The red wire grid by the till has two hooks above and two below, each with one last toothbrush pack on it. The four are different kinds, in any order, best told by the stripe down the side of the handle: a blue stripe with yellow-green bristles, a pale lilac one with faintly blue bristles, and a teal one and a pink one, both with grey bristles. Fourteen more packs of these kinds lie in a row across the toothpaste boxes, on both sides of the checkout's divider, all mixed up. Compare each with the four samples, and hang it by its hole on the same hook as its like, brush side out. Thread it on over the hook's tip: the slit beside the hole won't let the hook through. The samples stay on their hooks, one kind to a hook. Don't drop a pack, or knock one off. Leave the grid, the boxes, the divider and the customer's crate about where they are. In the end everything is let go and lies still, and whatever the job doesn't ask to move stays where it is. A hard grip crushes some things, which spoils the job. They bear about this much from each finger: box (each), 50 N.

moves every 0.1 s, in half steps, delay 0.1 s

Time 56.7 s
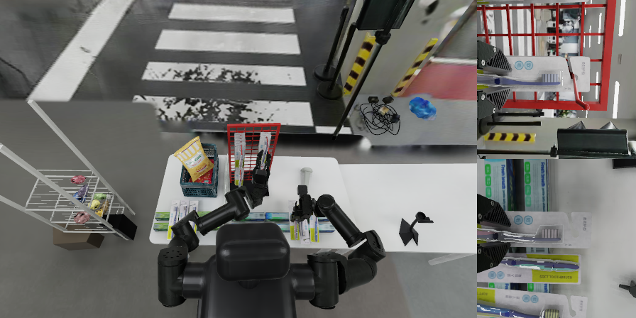C557 R586836363500600509600500495021e625747296 L539754424521497598598499479021e450764319

L498504500
L498504500
L498504500
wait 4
R498488498502500500500 L500500498500500500517
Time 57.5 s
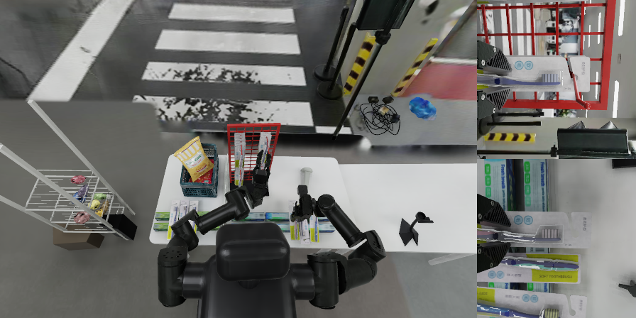C557 R586835363500600509600500495021e626746295 L539754424521497598598500479021e449763320

R496476494506500500500 L500500498500500500517
R486450491518498499500 L497504482496500502514
R477432487526498499500 L496506464492500502506
R457416487534496500500 L478520433482498501500e465506488
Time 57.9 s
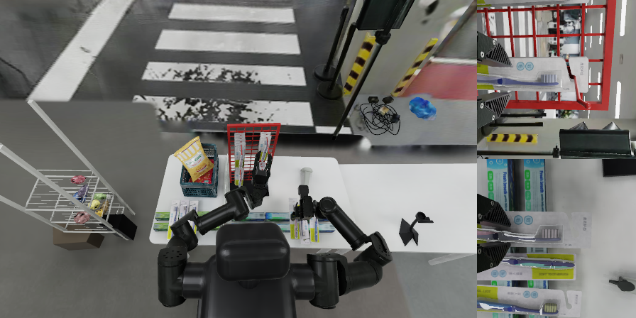C557 R585828363500598518600501495021e630743291 L538754422520499598598500480036e447764319

R445410489538496500500 L459536410472496500500e451510477
R433408488540494500500 L439548406466498502500
R430412490540496500500 L423558411464498502500
R424416494540496502500 L404564426464496504500
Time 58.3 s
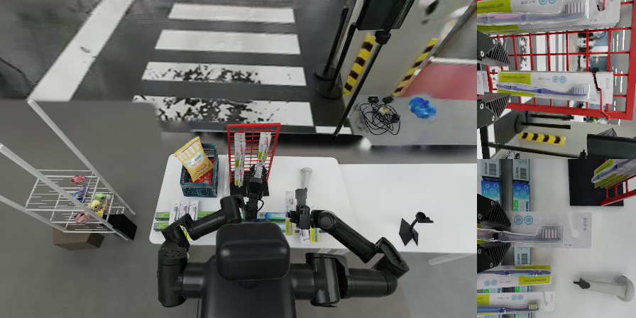C557 R574809363501589546600501497021e635737281 L528764405518521596598498482037e438765314

R422418498540496502500 L404570432462496502500
R420418501540496502500 L399570440464494502500e442512437
R414422501540496502500 L395572444464494504500e444508435
R414424503538496502500 L393576448462492504500
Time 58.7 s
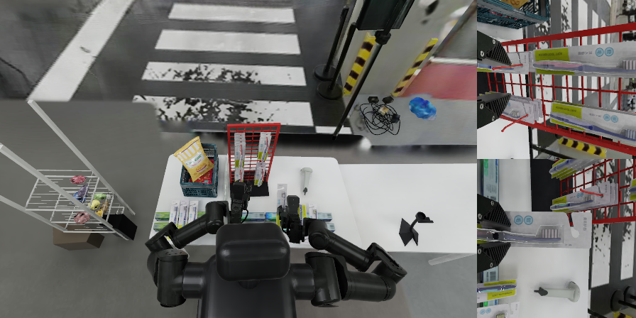C557 R560791365500570571600500499021e633742277 L509779391515547587599496485037e424766304

R412426505538494504500 L388574456464492504500
R411422513538494504500 L390578460464492504500
R411426513536496502500e418584503 L388580462464492504500
R411426519536496502500e409582507 L390580462464494504500
